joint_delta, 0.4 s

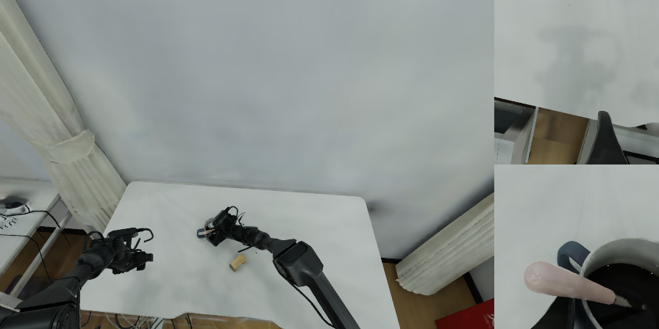R joints 39 159 -108 -58 -18 44, 451 151 74, 41 70 -59, 86 -50 0, 87. L joints 15 78 -33 2 36 -3, 228 360 216, 18 5 -98, 23 -97 0, 44. Camera -54 -18 1036, 67 4 -74, 6 -100 0

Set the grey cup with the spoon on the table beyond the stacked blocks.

R499475501489486513475 L500500500500500500501
